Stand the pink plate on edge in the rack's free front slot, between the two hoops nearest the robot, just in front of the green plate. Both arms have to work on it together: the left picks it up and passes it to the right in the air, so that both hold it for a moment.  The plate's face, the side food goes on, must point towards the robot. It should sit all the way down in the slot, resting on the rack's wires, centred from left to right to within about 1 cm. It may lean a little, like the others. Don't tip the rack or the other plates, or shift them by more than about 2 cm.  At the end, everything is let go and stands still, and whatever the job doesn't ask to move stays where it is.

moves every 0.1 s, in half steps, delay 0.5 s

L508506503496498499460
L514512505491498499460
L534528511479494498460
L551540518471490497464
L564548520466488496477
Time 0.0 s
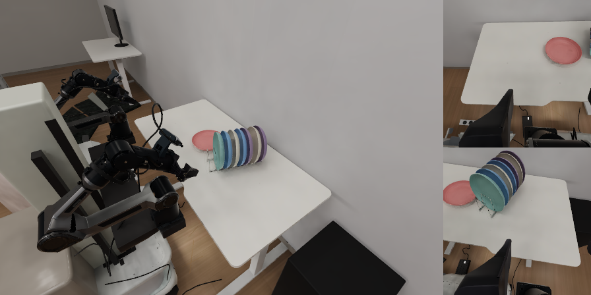C539 R469624376557566549570494428100 L381624502558566547560504420100

L570552519465486495491
L559542513472486495500
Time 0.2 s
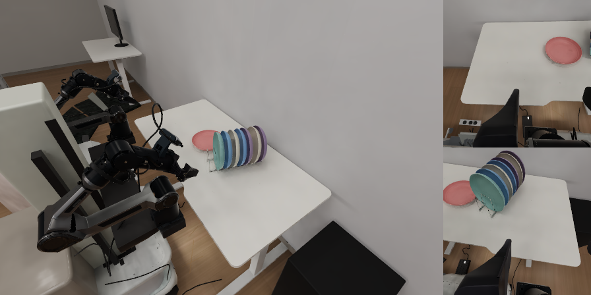C539 R469624376557566549570494428100 L382625502558567546560503420066

L560542512472484495500
L564546512472484498500
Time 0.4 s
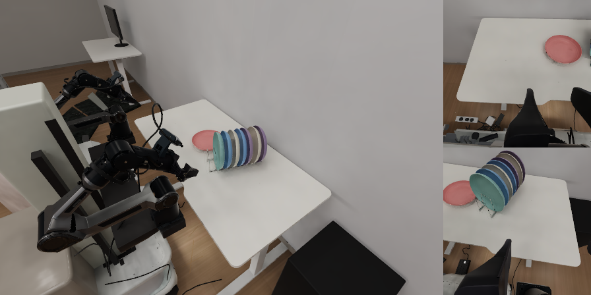C539 R469624376557566549570494428100 L385629503556571542562497422038

L562544508473484496500
L563546507475480495500
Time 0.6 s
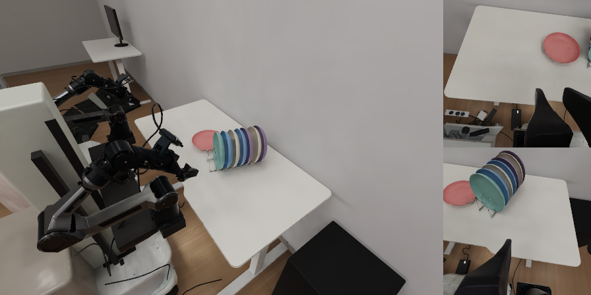C539 R469624376557566549570494428100 L390633504555575537565489425030

L567550505473478496500
L563548504476480496500
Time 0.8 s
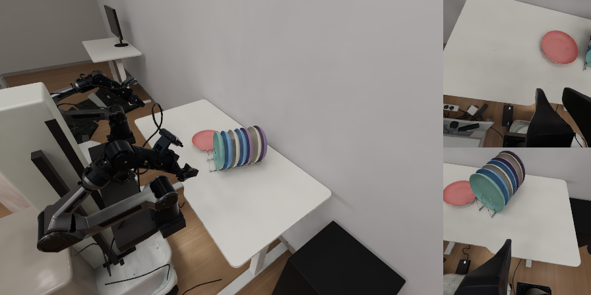C539 R469624376557566549570494428100 L394637505554577534568484428030

L564550505478480497500
L568552503478480497500
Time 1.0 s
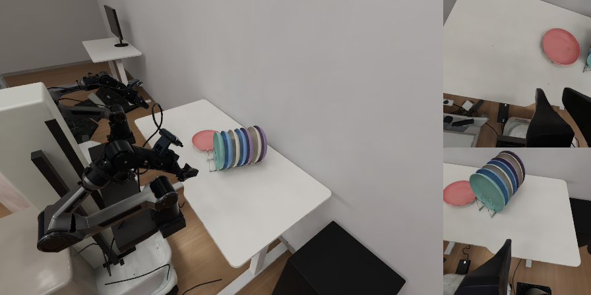C539 R469624376557566549570494428100 L398641506552580529571479433030

L566552499476478496500
L568552500476480496500
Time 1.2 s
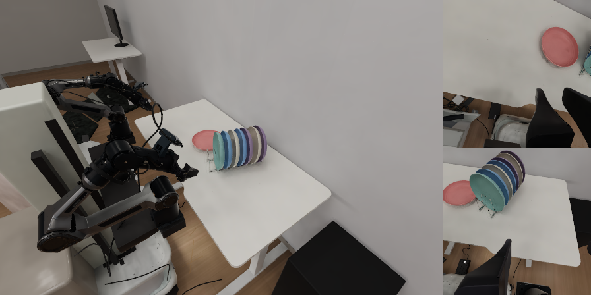C539 R469624376557566549570494428100 L403645505551582525575473439030

L569556499476480496500
L566552499479480495500
